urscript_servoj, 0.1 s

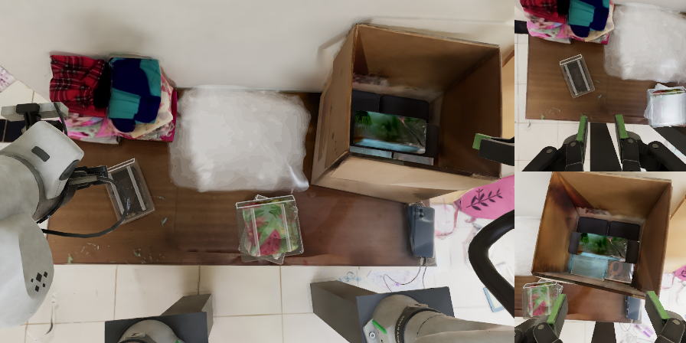R joints -4 -62 -8 -160 -2 126 -4, 352 -362 587, 48 2 -88, -2 -100 -3, 90. L joints 1 -49 5 -162 -2 130 6, 364 329 497, 29 -6 -95, 3 -100 7, 36. Camera 212 78 1129, 21 -7 -98, -9 -100 5
servoj([-0.0628, -1.0795, -0.1356, -2.7896, -0.0346, 2.2059, -0.0768]) # right
rq_move(1) # right
servoj([0.0258, -0.8474, 0.0954, -2.8237, -0.0278, 2.2725, 0.1047]) # left
rq_move(154) # left

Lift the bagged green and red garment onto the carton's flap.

servoj([-0.0148, -0.7122, 0.0799, -2.8015, -0.0689, 2.3169, 0.0681]) # left
